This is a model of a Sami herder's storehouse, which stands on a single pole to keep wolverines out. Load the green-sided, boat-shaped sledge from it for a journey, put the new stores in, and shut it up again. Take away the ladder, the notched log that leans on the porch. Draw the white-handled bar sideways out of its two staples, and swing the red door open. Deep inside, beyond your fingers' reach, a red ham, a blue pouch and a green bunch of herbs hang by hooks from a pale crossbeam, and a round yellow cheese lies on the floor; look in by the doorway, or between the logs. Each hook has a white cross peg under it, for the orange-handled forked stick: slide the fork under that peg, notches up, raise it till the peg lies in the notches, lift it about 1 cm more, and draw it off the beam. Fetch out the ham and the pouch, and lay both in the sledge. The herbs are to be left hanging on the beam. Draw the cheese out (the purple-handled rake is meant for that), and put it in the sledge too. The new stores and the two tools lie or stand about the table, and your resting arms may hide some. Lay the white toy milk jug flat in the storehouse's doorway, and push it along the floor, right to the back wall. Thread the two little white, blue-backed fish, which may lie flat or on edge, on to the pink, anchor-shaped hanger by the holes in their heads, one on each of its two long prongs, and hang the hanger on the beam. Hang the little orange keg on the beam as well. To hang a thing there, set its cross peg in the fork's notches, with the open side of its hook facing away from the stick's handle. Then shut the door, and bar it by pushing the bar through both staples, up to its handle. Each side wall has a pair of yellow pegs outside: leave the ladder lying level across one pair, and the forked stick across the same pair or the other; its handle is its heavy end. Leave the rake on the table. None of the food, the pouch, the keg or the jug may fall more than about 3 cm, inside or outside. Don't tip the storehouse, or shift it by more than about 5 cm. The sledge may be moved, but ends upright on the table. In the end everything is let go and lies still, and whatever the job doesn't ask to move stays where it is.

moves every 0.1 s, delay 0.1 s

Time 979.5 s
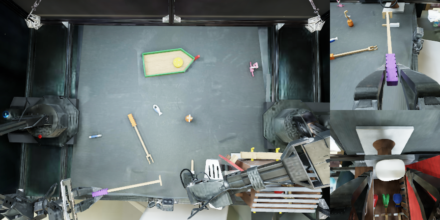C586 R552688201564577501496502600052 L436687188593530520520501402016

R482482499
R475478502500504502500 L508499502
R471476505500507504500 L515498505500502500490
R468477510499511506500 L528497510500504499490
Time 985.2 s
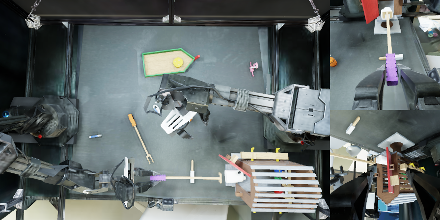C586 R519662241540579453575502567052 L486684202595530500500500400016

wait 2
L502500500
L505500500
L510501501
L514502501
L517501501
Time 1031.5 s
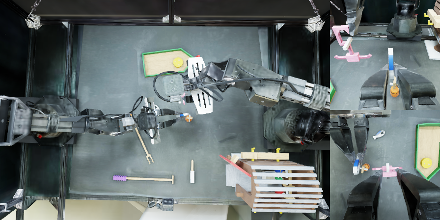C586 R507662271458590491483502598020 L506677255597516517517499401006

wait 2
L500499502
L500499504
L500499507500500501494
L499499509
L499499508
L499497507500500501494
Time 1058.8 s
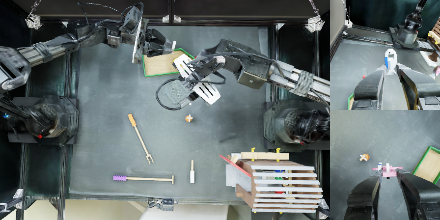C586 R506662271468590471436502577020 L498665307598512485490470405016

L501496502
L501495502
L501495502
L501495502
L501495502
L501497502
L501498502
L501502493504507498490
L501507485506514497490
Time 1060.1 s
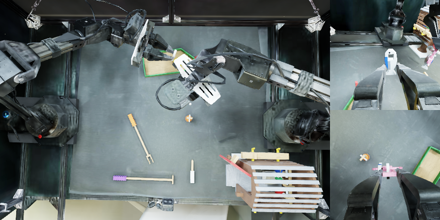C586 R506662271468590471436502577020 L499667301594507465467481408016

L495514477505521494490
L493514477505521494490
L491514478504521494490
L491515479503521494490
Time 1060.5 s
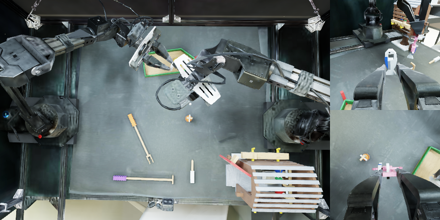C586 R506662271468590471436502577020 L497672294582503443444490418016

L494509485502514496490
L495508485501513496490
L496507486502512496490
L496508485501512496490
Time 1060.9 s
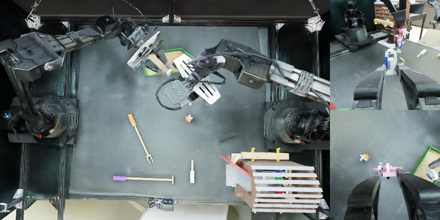C586 R506662271468590471436502577020 L495675290572500430430496429016

L500504485501508498490
L503502486500505499490
L505501487
L506500487
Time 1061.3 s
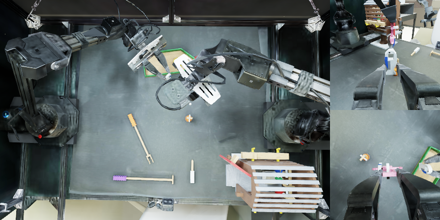C586 R506662271468590471436502577020 L495677287566499425425498434016

L507500488
L506500489500502500490
L504500491
L503500494
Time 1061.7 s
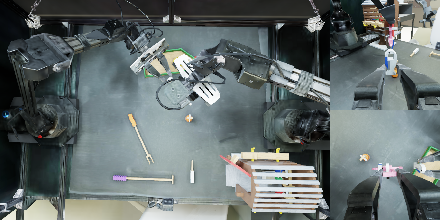C586 R506662271468590471436502577020 L496677284565499424424499435016

L502500495
L502500495
L501500496
L501499496
L502500495
L502499496
L502500495
L501500495
L501500495
L501499496
L502500495
L502500495
L501500496
L501500496
L502500495
L502499495
L501499495
L502499495
L501500496
L501500495
L502499495
L501499496
L501500496
L502500495
L503499493
L505499491
L507500488
L507500487
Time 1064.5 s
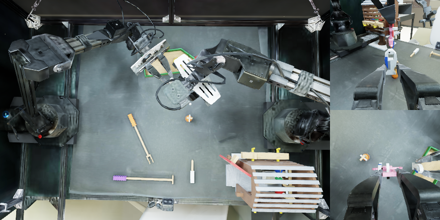C586 R506662271468590471436502577020 L497677283564499424424499436016

L507500487
L505500489
L505500489500501501490
L505500489
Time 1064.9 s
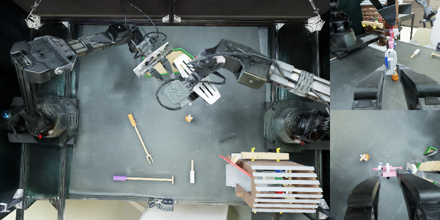C586 R506662271468590471436502577020 L499677281564499423423499436016

L505500488
L504499490
L502499493
L501499494
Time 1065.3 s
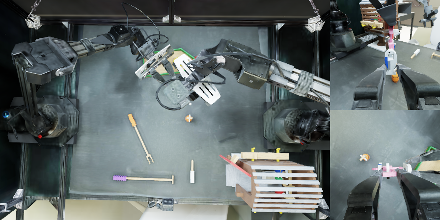C586 R506662271468590471436502577020 L501678279564500423423499436016

L500499495
L500499495
L500499495
L500499495
L500499495
L500499495
L500499495
L500499495
L500499495
L500499495
L500499495
L500498497
L500498498
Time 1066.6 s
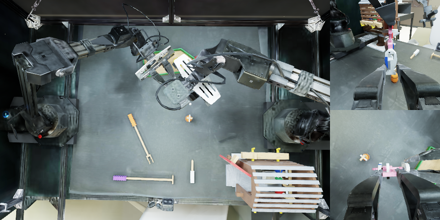C586 R506662271468590471436502577020 L501678278564499423423498436016

L500497499
L500498499
L500497500
L500497499
L500498500
L500498500
L500498500
L500497500
L500498500
L500497500
L501497499
L501497499
L501497499
L500497500
L500496500
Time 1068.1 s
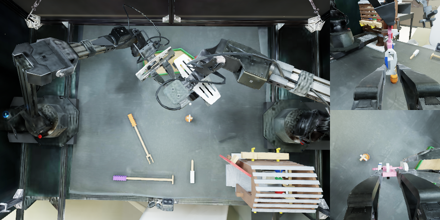C586 R506662271468590471436502577020 L501678277564499423423498436016

L500496500
L500496500
L500497500
L500497500
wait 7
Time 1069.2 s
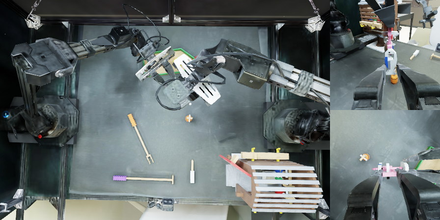C586 R506662271468590471436502577020 L501677277564499423423498436016

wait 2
L501500499
L502500497
L504501496
L505501494
L505501494
L505501495
L505501494
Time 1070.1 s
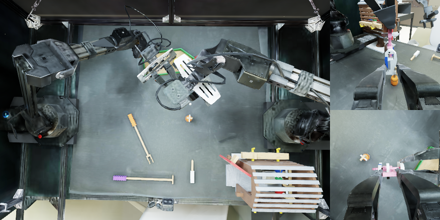C586 R506662271468590471436502577020 L502678276564500423423498436016

L506501493
L505501493
L503501496
L502501498
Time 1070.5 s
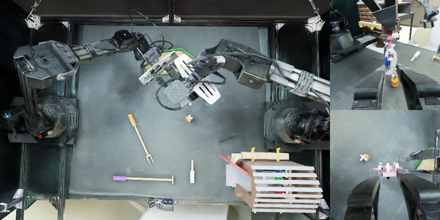C586 R506662271468590471436502577020 L504678274564500423423498436016

hold
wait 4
L501501500500501500514
L501500500500501499512
L501501500500500500510
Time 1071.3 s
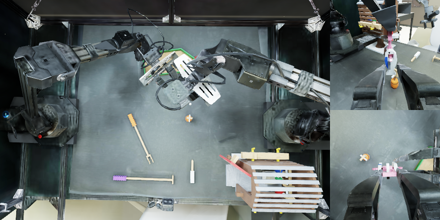C586 R506662271468590471436502577020 L504677273564500423423498437022

hold
L500502501
L500502501
L500502501
hold
L499503503
L497502504
L494502509
L490502512
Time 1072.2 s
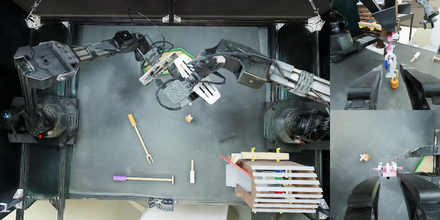C586 R506662271468590471436502577020 L504677273563499423423498437027

L485502522
L480502529
L474506527501501501500
L470510523502501501500
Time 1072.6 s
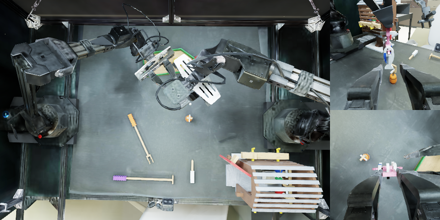C586 R506662271468590471436502577020 L499677279563499422422498437027

R502501499500498499490 L468516506503503502500
R504500499500495500490 L466523493504504503500
R505500498500494500490 L468521486505505503500
R509499497500491500490 L468521483505505503500
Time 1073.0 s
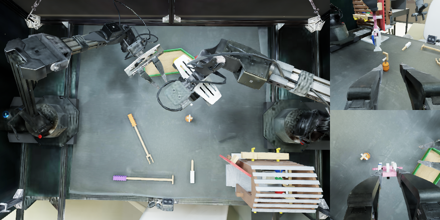C586 R507662270469590470434502575020 L490682281561503421421498439027

R513498497500488500490 L467522483505505503500
R515498496500487499490 L468522484505504503500
R517496495500487500490 L468522484505504503500
R518495494500486500490 L467523484506504503500
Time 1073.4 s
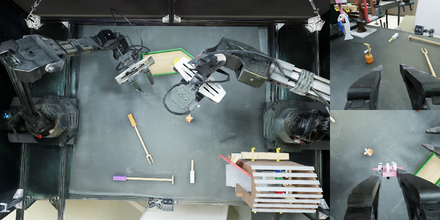C586 R510662269475591466423502564020 L479690273555510417416499445027

R518494494499486500490 L468523484505504504500
R519495494499485500490 L468524484505505504500
R520495493500484500490 L467525483505505504500
R517495494500487500490 L471521485504504503500
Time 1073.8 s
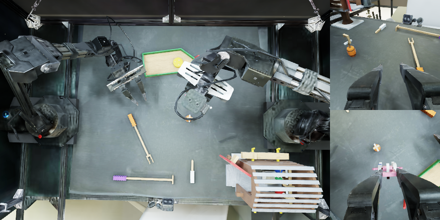C586 R515661267482591462412502548020 L469697267549517415413500450027

R518495494500486500490 L473519487504503503500
R519496494500485500490 L475518488503503503500
R518496495500486500490 L478516490503503503500
R519496496500486499490 L481513492502502502500
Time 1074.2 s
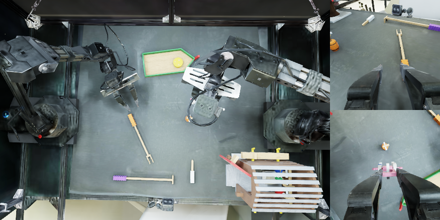C586 R519660266487590459406502533020 L462703262545522414411500453027

R519497495500486499490 L483511493501502502500
R518496495500487499490 L484510493
R513497496500492499490 L488507496
R511498497500493499490 L490506497500501501500
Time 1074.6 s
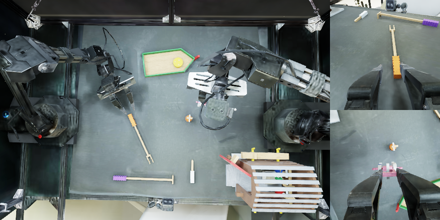C586 R524659264495591458401502516020 L457706259543525413410500456027

R511498497500492500490 L492505498
R512498496500491500490 L493504498
R512498496500492499490 L493504498
R512498495499492499490 L493504498500501502500
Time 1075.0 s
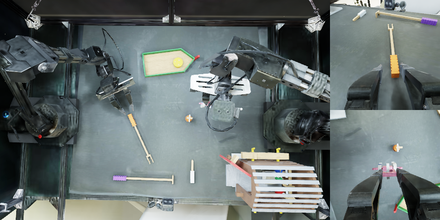C586 R527659264499591457400502507020 L456707259543525413410501456027

R510498496500493499490 L493504498
R507498497500496500490 L493503498
R505499497 L494503499
R504499497 L495503499
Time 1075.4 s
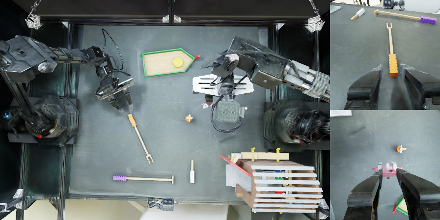C586 R529659263502590457400502501020 L455707259542526413410501457027

R503499497 L495502499
R503499497 L495502499
R503499497 L495502499
R503499497 L495502499
R503499498 L495502499
R503500498 L495502499
R503499497 L495502498
R503500497 L495502499
R503499497 L495502498
R503499497 L495502499
R503499498 L494502498
R503499497 L495502499
R502499497 L495502499
R503499498 L495502499
R503499498 L495502499
R503499497 L495502499
R503499498 L496502499
R502499498 L496502500
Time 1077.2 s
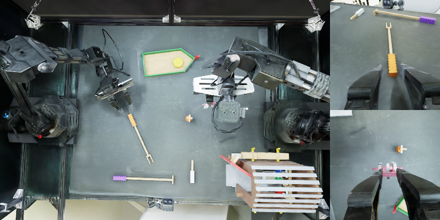C586 R529659263502590457400502501020 L455707259541526413410500457027

R502499498 L497501500
R502499498 L497502501
R502499498 L497502500
R502499498 L497501500
R502499498 L498504498499500501515
R502499498 L498507497499499501515
R502499498 L500513493499499501509
R502499498 L501517489
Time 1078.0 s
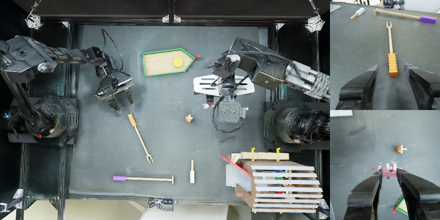C586 R529659263502590457400502501020 L455708259542527413410501456041

R502499498 L500517488
R502499498 L500515488
R502499498 L500514489
R502499498 L499512489
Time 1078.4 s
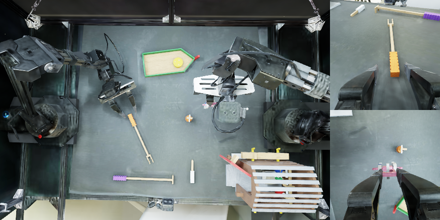C586 R529659263502590457400502501020 L457712257543527414410501455042

R502500498 L498510491
L498509491
L499510490
L499510488
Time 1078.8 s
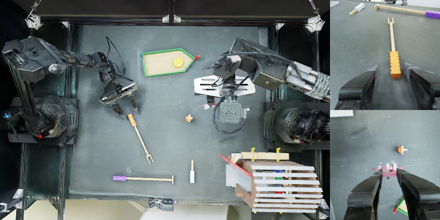C586 R530658262502590457400502500020 L458714255543527414411501455042

L498508490
L496506493
L496505495
L495505495
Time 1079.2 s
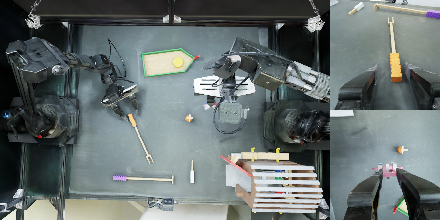C586 R530658262502590457400502500020 L458715253543527414410501455042

L495505495
L495505495
L495505495
L495505496
L495505495
L495505495
L495505495
L495505496
L496505496
L496504496
L496504496
L497503497
L497503497
L497503497
L497503497
L497503497
L497503497
L497503497
L497503497
L497503498
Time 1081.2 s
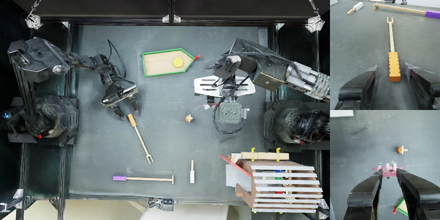C586 R530658262502590457400502500020 L458715253543527414410500456042

L498502498
L498501498
L498501498
L499501499
L499501499
L499501499
hold
L498501498
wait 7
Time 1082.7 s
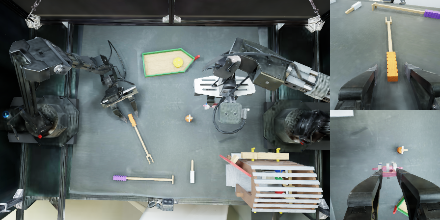C586 R530658262502590457400502500020 L457716252542526413410499456042

hold
L500500500500499499460
L500500500500499499460
L501500501500499500472
L501500501500500500485
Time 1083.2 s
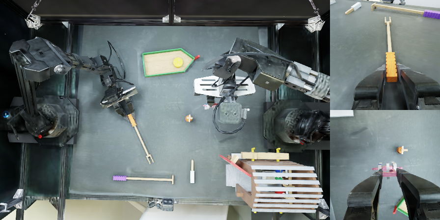C586 R530658262502590457400502500020 L457716252542526413410500456016

L501500502500499500485
L500500501499499501485
hold
L501500502
L501500502
hold
L501500502
hold
L500495501
L500490501
L501479500
L502469501
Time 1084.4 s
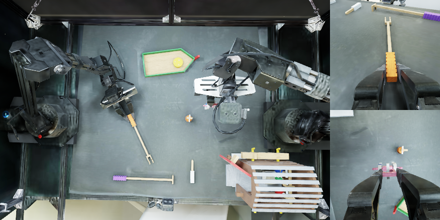C586 R530658262502590457400502500020 L457715252542525413410497456016

L508466493501495497490
L513468484501490496490
L519472475500485496490
L522475471499482496490
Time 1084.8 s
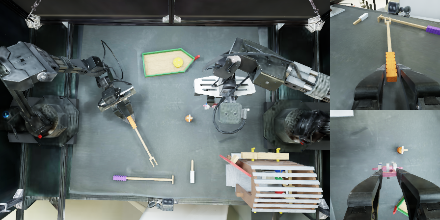C586 R530658262502590457400502500020 L459706250548524416413498450016

L517482480500487496490
L517482480500486496490
L520480479499483496490
L516484481500487497490
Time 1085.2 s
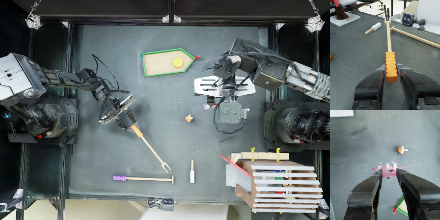C586 R530658262502590457400502500020 L464700241563522425424499436016

L516483479500487497490
L519481479499483496490
L514485483500488496490
L514485481499488497490
